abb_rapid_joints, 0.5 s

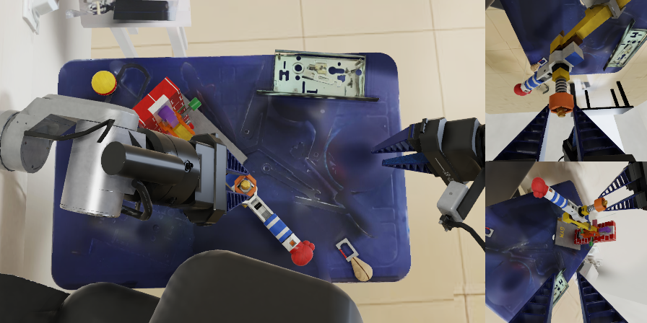R joints -48 -62 30 -83 -119 87 122, 359 -153 292, -25 73 -64, 24 68 69, 32. L joints -52 68 -43 -145 72 65 -102, 262 34 285, 16 -50 -85, 96 28 1, 32. Camera 138 -1 1166, 18 5 -98, 28 -96 0
T_ROB_R: MoveAbsJ [-48.3,-62.4,29.7,-82.8,-118.8,87.4,122.3], vmax, fine, tool0;
T_ROB_R: g_MoveTo 31.9;
T_ROB_L: MoveAbsJ [-52.0,68.2,-43.2,-144.7,72.4,65.4,-102.5], vmax, fine, tool0;
T_ROB_L: g_MoveTo 31.6;

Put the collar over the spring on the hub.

T_ROB_R: g_MoveTo 31.6;
T_ROB_L: MoveAbsJ [-50.3,67.6,-44.6,-144.0,70.1,64.4,-101.5], vmax, fine, tool0;
T_ROB_L: g_MoveTo 0.0;
